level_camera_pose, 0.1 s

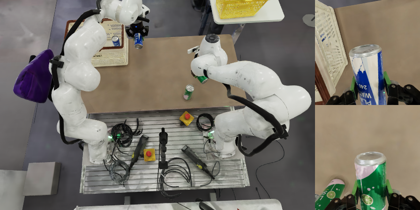R 253 1078 633, 0 100 0, 85 0 52, 54. L -138 965 831, 0 100 0, 100 0 4, 54. Camera 1177, -2 93 36, 100 2 0
R563769408500600500585500552054 L465741458500600500600500504054

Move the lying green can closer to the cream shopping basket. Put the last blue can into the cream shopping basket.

R549767411500600500590500544014 L452731458500600500600500504013
